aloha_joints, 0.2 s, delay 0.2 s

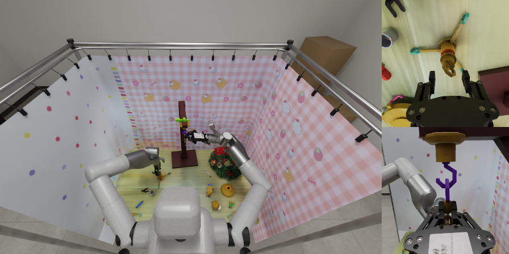R joints 81 41 -72 -76 93 3 61, 469 -5 486, -9 96 25, 100 9 0, 11. L joints -119 35 133 -95 137 -35 58, 425 203 125, 0 0 -100, 100 -7 0, 43. Camera -113 -31 1173, 69 0 -72, 0 -100 1
[-2.083, 0.611, 2.317, -1.663, 2.388, -0.618, 1.009, 0.62, 1.414, 0.721, -1.254, -1.319, 1.625, 0.051, 1.067, 0.16]

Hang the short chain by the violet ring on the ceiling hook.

[-2.083, 0.611, 2.317, -1.663, 2.388, -0.618, 1.009, 0.63, 1.412, 0.713, -1.253, -1.318, 1.623, 0.051, 1.068, 0.00]
